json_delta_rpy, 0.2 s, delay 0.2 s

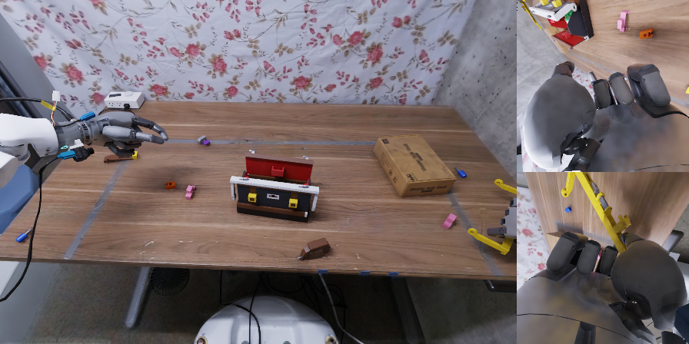R 355 -565 53, 30 -40 -87, -69 -72 10, 3, tips -34 -155 230, -35 -166 230, -13 -138 139, 5 -143 129, 24 -149 124. L 543 272 198, -15 -89 -44, 85 11 -51, 34, tips -57 146 225, -56 188 225, -25 148 130, -6 153 123, 13 163 111. Camera 39 18 617, 69 2 -73, 1 -100 -1

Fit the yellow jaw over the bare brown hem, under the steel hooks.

{"right": {"position": {"x": 3.9, "y": 8.8, "z": 22.7}, "rotation": {"roll": -0.3, "pitch": -0.5, "yaw": 1.4}, "grip": 0.00}, "left": {"grip": 0.39}}
